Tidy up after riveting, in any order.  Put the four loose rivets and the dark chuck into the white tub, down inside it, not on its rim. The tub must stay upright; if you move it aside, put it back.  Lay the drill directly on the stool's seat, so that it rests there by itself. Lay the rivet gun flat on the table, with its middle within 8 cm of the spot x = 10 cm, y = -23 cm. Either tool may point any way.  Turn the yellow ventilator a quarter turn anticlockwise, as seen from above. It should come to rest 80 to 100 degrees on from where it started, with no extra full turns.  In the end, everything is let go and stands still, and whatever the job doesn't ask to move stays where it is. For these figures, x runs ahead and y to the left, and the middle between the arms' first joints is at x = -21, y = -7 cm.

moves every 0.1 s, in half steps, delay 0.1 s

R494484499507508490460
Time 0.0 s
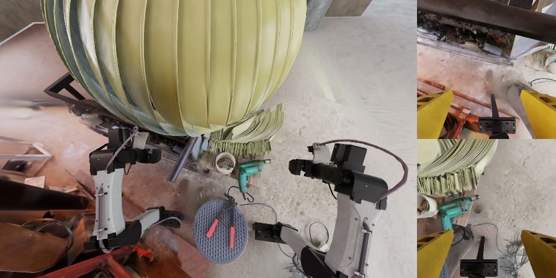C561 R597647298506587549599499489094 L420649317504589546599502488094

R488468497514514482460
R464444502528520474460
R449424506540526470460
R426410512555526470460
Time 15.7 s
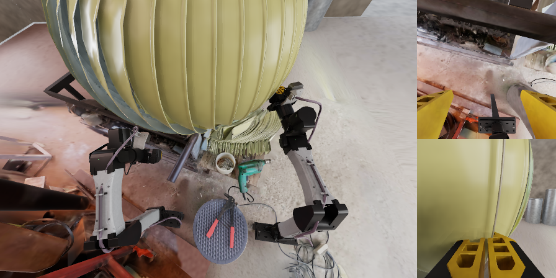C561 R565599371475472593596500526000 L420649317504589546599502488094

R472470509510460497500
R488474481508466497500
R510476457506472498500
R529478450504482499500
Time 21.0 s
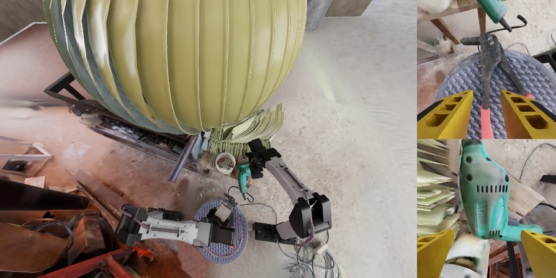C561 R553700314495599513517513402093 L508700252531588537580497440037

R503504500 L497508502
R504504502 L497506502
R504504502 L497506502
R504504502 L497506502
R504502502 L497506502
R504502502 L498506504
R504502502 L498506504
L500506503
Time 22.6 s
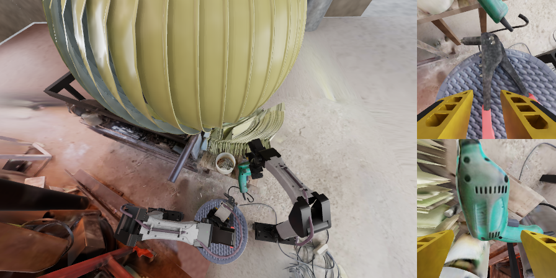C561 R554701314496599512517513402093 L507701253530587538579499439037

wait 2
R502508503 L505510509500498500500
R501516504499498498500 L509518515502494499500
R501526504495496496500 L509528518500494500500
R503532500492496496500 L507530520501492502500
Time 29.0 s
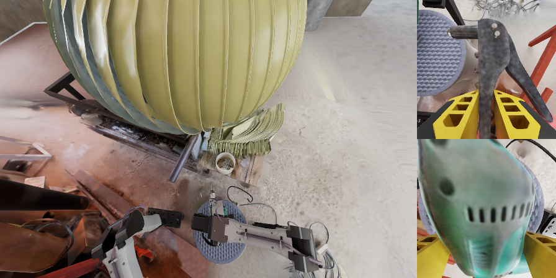C561 R503697242504600504599496515087 L481682183545589499497500400016

R477510457491466512490 L512486493500500490490
R485512471495478509490 L512486493498500491490
R495512484496488508490 L512486493498500491490
R497510490498494507490 L512486493498500491490
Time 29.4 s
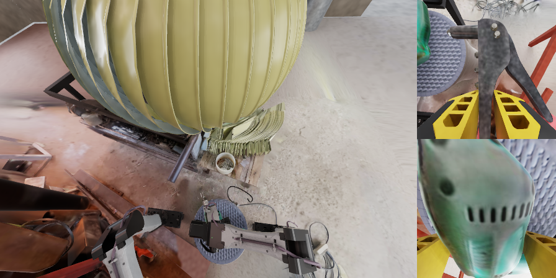C561 R500703237501600501595499531087 L481682183545589499497500400016

R495510491498496507490 L512486493498500491490
R495510491498496507490 L512486493498500491490
R498510491498498507490 L511486494500500493490
R503518490498498504490 L508488497501500494490
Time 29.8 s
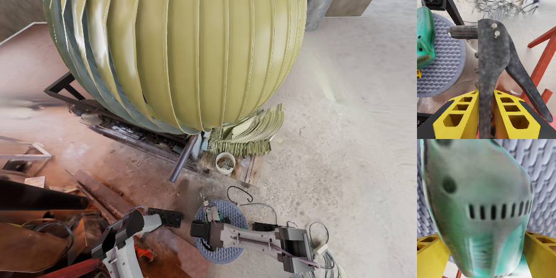C561 R500708237502600501594498533087 L482681183547589499498500400016

R504518495498502504490 L506490495
R503516498497508502490 L505490494
R503516498496508501490 L505490494
R504516495496506501490 L502488493
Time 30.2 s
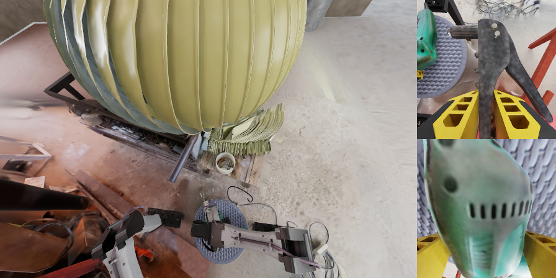C561 R500708237500600501594499533087 L482681183547588500498501400016

R504516495496506501490 L502488493
R504516495496506501490 L504488492
R504516495496506501490 L505488494
R504516495496506501490 L504488495
R504516495496506501490 L504488495
R504516495496506501490 L505488494
R504516495496506501490 L505488494
R504516495496506501490 L504488495
R504516495496506501490 L505488494
R504516495496506501490 L504488495
R504516495496506501490 L504488495
R504516495496506501514 L504488495
R504516495496506501507 L505488494
R504516495496506501507 L505488494
R511508494496506498500 L504488495
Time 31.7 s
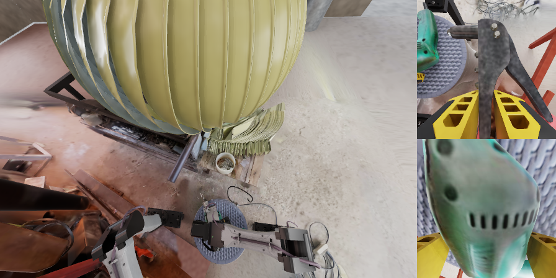C561 R499709237499600501595501533093 L482681183547588500498501400016

R508504494 L504488495
R504502495 L504488495
R504472495 L504488495
R505444494495502504500 L504488495
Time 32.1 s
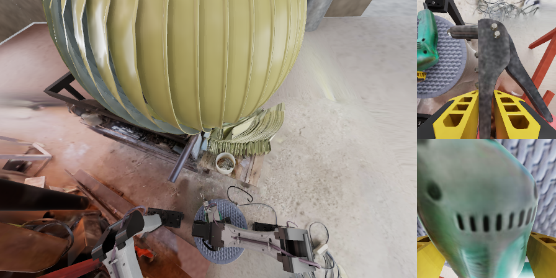C561 R500710237500600501595500531093 L482681183547588500498501400016

R505418496496502505500 L502488493
R504398499499502506500 L502490493
R506384511506502508500 L502492496
R504382522511502511500 L502496499
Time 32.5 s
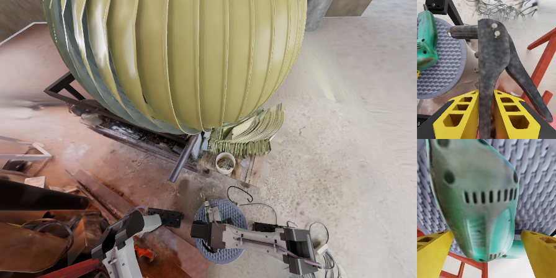C561 R503701236504600499595497530094 L482680182548588499497500400016

R513372550521506517500 L513494513494502502490
R527360575529508518500 L522490526491504505490
R553380593529506515500 L539494558490502507490
R570406598528502514500 L549498586492500509490
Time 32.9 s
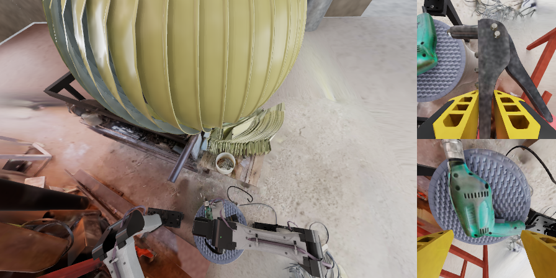C561 R507684243501600506597497525094 L485680183548588497497499400016

R594438602520498510460 L555504611493500510490
R608458601516496508460 L557510617493502510490
R622472600512492503464 L559522616493502513490
R621478596510490503482 L556532613493504513490
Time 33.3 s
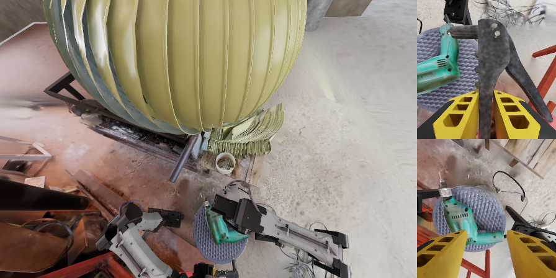C561 R521675261496599514599502517050 L499680202546589499505496400016

R623480595511488501491 L562520607489504509490
R621480591510486500500 L566506603486504505490
R622480577511484501500 L566510603485504507490
R622482567513482500500 L570516600483504508490
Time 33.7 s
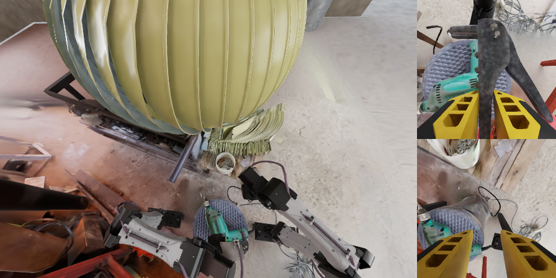C561 R544672279497598520600501509037 L511682225544590501513495401016

R626484542514480499500 L568518599480506507490
R628486525516478501500 L564518597482506509490
R632488502517478499500 L569520596482506509490
R633488489519478498500 L570522595483504508490
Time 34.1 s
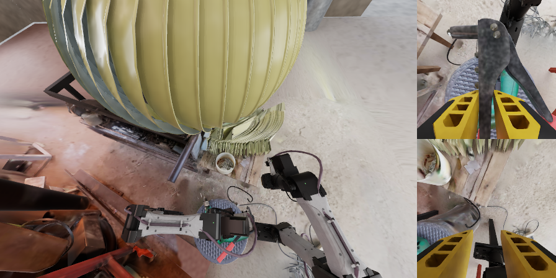C561 R569671288499597526600500505037 L523686247538593502520494402016

R617490481519480498500 L571526599488504504490
R599492482517480499500 L570528605492502503490
R570496486511484501500 L570528608498500501490
R550496489508490501500 L571530609502498499490
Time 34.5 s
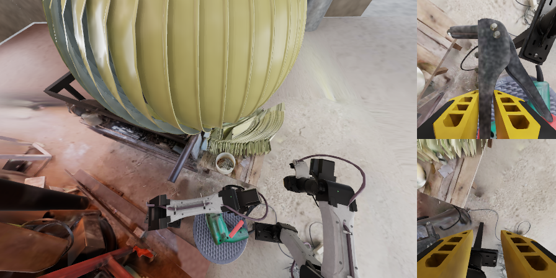C561 R592671286502595532600498501037 L535692267533594504524496403016

R518496497507488502500 L569532606505498496490
R500498500505488504500 L568532604508496497490
R490498507504490505500 L563528595507498492490
R489498509502492506500 L561522589506498488490
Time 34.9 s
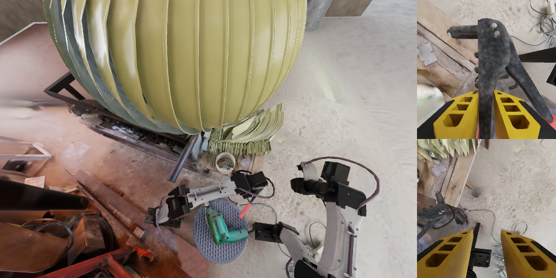C561 R598670284501594534600498502037 L547699286532594512528502404016

R490498507502494506500 L553516575502500486490
R490494507504494505500 L552512564498500484490
R491490505505494504500 L543510553495502484490
R491490505505494504500 L541510550492504483490
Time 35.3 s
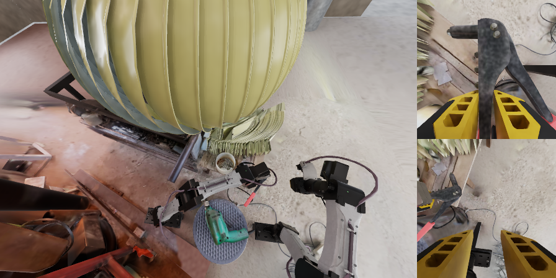C561 R598671285500595532600499503037 L555704299536592517530506405016

R491490505505494504500 L534510544492504483490
R491490505505496504500 L532510541489504483490
R491490505505496504500 L522520529489504486490
R492490503505496504500 L517530519489504489490
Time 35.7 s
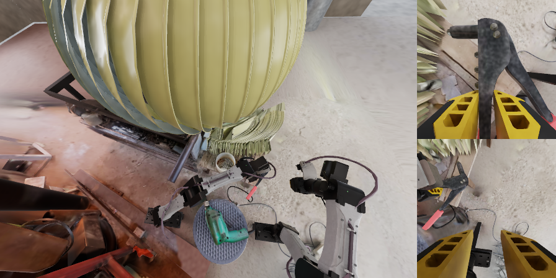C561 R598672285500595532600499503037 L559708308540590519532506405016

R492490503507496502500 L510544507485506494490
R491490505507496502500 L502558499483506498490
R491490505505496504500 L498564497483506501490
R492490503504494502500 L492562496483504501490
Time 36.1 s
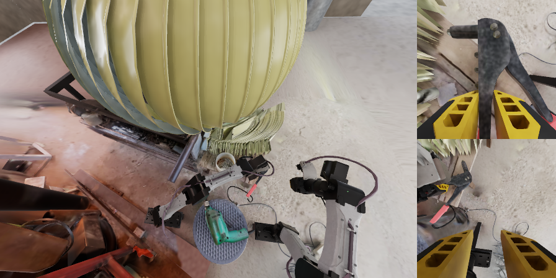C561 R598672285500595532600499503037 L561714311541589519532505405016

R492490503504494502500 L490548493483504501490
R491490505504496502500 L490534490484504499490
R492488503507496502500 L496514485487504500490
R492488503507496502500 L501498482490506497490
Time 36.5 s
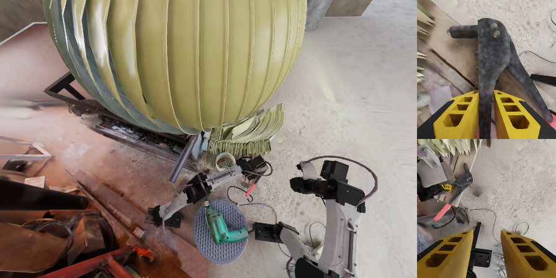C561 R598672285500595532600499503037 L560719312539590518532505405016

R491488502506494501500 L501498482490506497490
R491488502506496501500 L498498484490506497490
R492488503507496502500 L497498487490504497490
R492488503507496502500 L497498487490504497490
R491488502506494501500 L497498487490504497490
R490488503507496502500 L497498487490504497490
R491488502507496502500 L497498487490504497490
R491488502507496502500 L499498486490504497490
R491488505506494501500 L499498486490504497490
R490488503506496501500 L497498487493504498490
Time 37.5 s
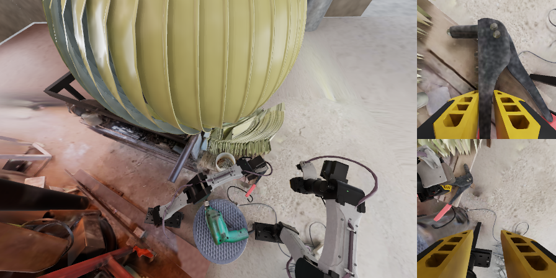C561 R598672285500595532600499503037 L560719312540590517531504405016

R491488502507496502500 L497498490494502499490
R492488503507496502500 L497498490
R492488503506494501500 L495498491
R491488502506494501500 L495498491
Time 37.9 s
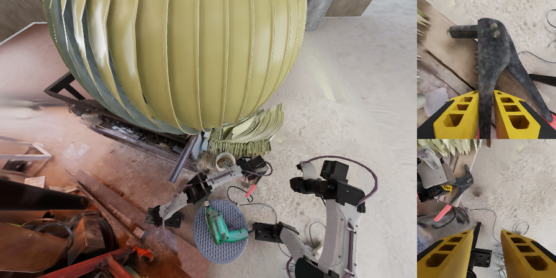C561 R598672285500595532600499503037 L561719311541590516531503405016

R492488503507496502500 L495498491
R492488503507496502500 L495498491
R491488502507496502500 L495498491
R491488502507496502500 L495498491
R491488502507496502500 L495498491
R492488503507496502500 L495498491
R492488503507496502500 L495498491494502499515
R492488503506496501500 L495498491494502499515
R494490502506496501500 L495498491494502499512
R494490502506496501500 L494500495
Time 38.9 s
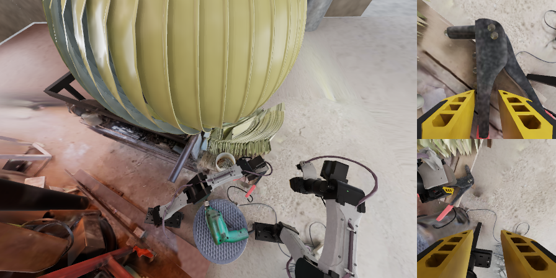C561 R597672285499595533600500503037 L561718311542590514530501405029

R494490502506496501500 L492502496
R494490502506496501500 L492504499
R494490502 L487460500500498503500
R494490502 L484418499502498503500
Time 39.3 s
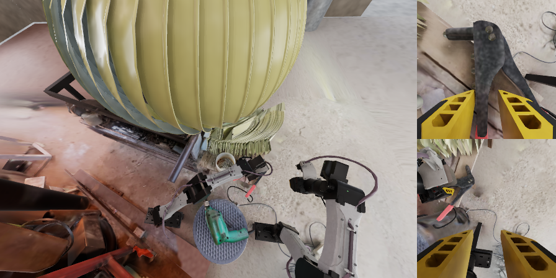C561 R597671285498594533600500504037 L561718310541590513530500404029

R496490501 L478390497508494507500
R498494501 L478378497515492506500
R498494501 L452376477519488508500
R498494501 L435382452521488511500
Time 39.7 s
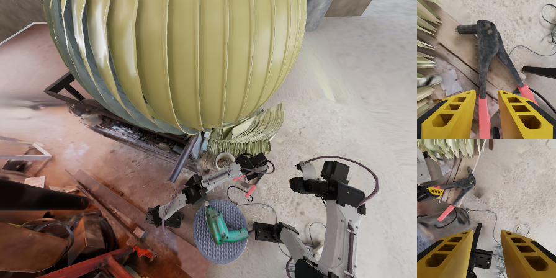C561 R597671285498594534600501505037 L555705308535593513531502405029

R479494506501494502500 L409402424514486512500
R460494510502490503500 L394424415507484510500
R431502515501484504500 L374454415500482510500
R412510520499482506500 L365472417497480510500
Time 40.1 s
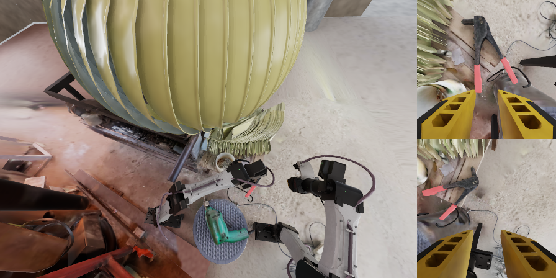C561 R593671286496594534600501510037 L541686294531593518533508406029

R389520522496478508500 L359482414496478511500
R373532522493476508500 L358482410496478508500
R364536524492478506500 L356482411499478508500
R364540524491480505500 L352484412499478508500
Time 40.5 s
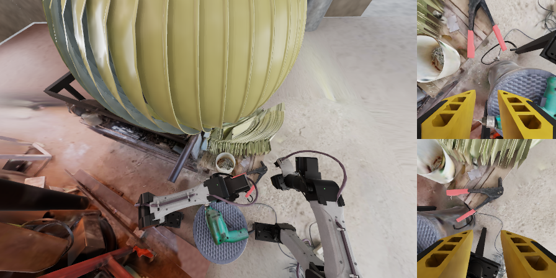C561 R572672291484592535595504531037 L518678277528594517538505408029

R364536526496486501482 L353486416499478508500
R364530529502490499482 L355488420500476507500
R365528531506498498491 L362488422499478506500
R364526534509504495500 L369490424500480503500
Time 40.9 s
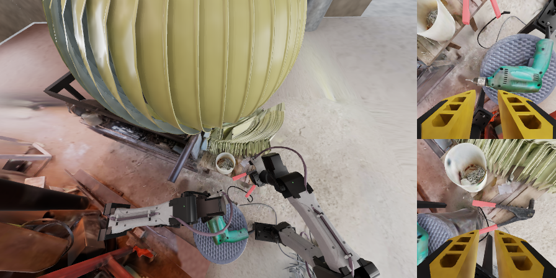C561 R546675297474590534588507547020 L493672260526595516542503409029

R368526535515514493500 L388492437498484501500
R369522540520522493500 L407494448497488500500
R373522542527532492500 L440500465499492498500
R375524548532538493500 L462506476500494500500
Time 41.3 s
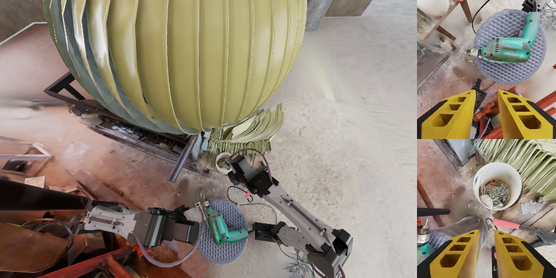C561 R520681301473588540586503551020 L474666246530595511542497409029

R379530553536546495500 L482514493504494505500
R382534560540552497500 L491520505506492508500
R389544572541554501500 L502530509509494511500
R395554580542552508500 L510538507510498513500
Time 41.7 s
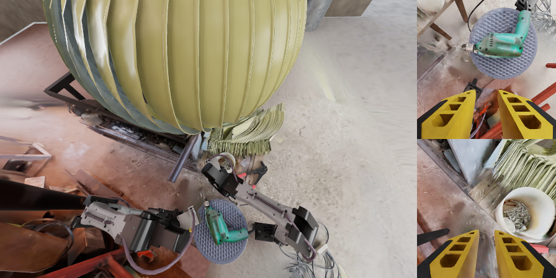C561 R495688307481580556592496538020 L470665243534594509542493410029

R423566597532548516500 L510534507510498510500
R443576607523542520500 L508528507510498510500
R465576595512532519500 L505524509510498510500
R482576585505524516500 L505522509510498510500
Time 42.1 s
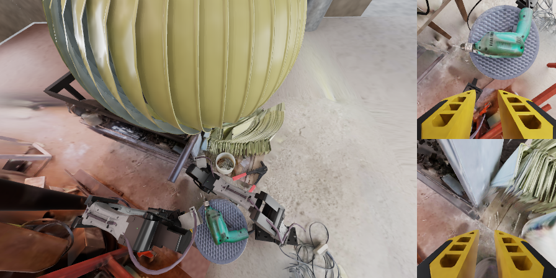C561 R479700321484570570598502521020 L471667243533594509542494409029

R500566553501518504500 L504522512510498510500
R507558522496512495500 L504522512510498510500
R502536506498506494500 L503522510510498510500
R500518503500506497500 L505522509510498510500
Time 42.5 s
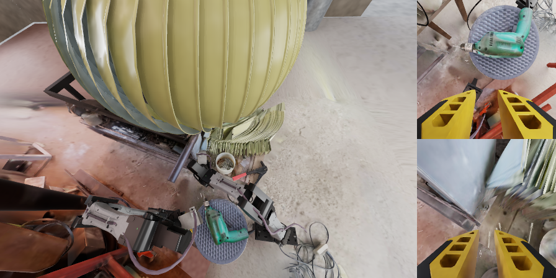C561 R479711329487570570599504513020 L471667243533594509542494409029

R509524498498506494500 L504522512510498510500
R518538494495506491500 L503522510510498510500
R517538492495506491500 L503522510510498510500
R517536492495506491500 L503522510510498510500
R517536492495506491500 L504522512510498510500
R515536493495506491500 L504522512510498510500
R515536493495506491500 L505516509509498508500
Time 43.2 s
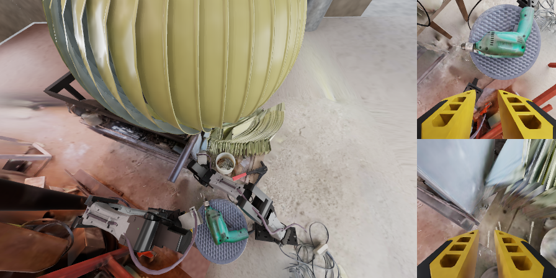C561 R479711328488570570599504513020 L471668243532594510542495409029

R515534493495506491500 L503514508508498507500
R514532495497506492500 L503512508506498505500
R512530496497504492500 L503512508506498505500
R512530496497504492500 L502512506506498505500
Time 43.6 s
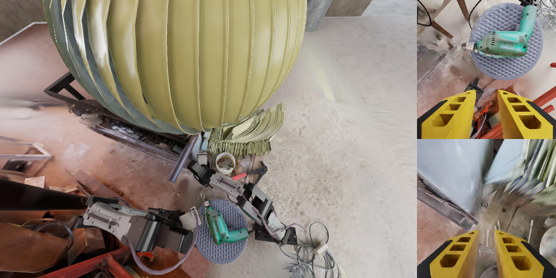C561 R479712328488571569599504513020 L471668243531594510542496409029

R512530496497504492500 L502512506506498505500
R512530496497504492500 L502512506506498505500
R513530497498504491500 L502512506506498505500
R513530497498504491500 L502512506506498505500
R513526497500504493500 L502510506504498505500
R512522499500504493500 L504510505504498505500
R513520497500504493500 L504510505
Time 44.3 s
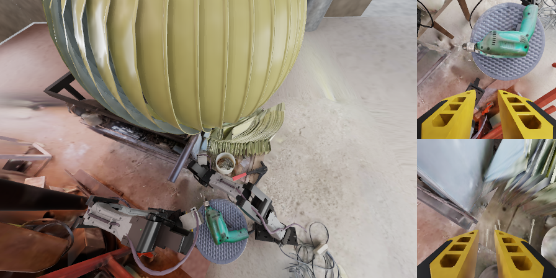C561 R479713328489572569599503513020 L471669243531594511542497409029

R512520499500504493500 L502510503
R512520499500504493500 L501508504
R512520499500504493500 L502508506
R512520499500504493500 L502508506
R512520499500504493500 L502508503
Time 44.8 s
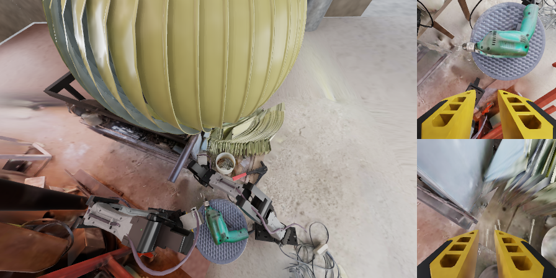C561 R479714328489572569599503513020 L471669243530595511542498409029

R512516499499504496500 L502508503
R507508500 L501508504
R507502500 L501508504
R507502500 L502508506
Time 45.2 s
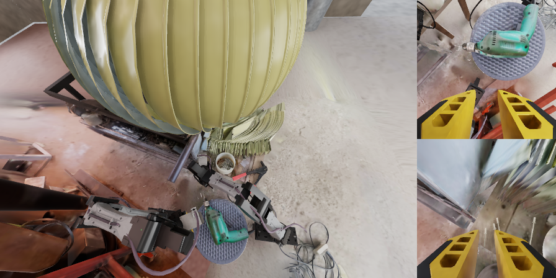C561 R480716328490572568599502512020 L471669243530595511542498409029

R507502500 L502508506
R506502501 L501508504
R506502501 L502508503
R504500499 L502508503
L501508504
L501508504
L502508506
L502508506
L501508504
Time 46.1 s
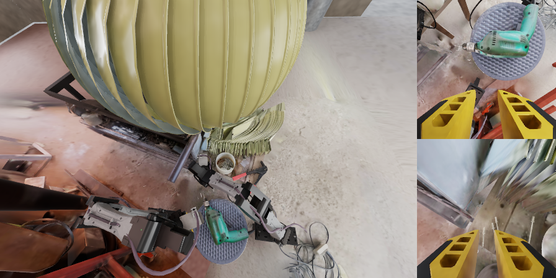C561 R481716327491572568599501511020 L471669243530595511542498409029

L502508503
L502508503
L501508504
L501508504
R489504496500500497500 L501508504
R480510493 L501508504
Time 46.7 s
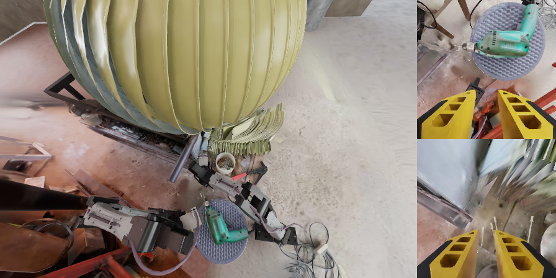C561 R481716327492572569599501511020 L471669243530595511542498409029

R481520495499498496500 L501508504
R476524495499498498500 L501508504
R479514499 L501504504
R482508499
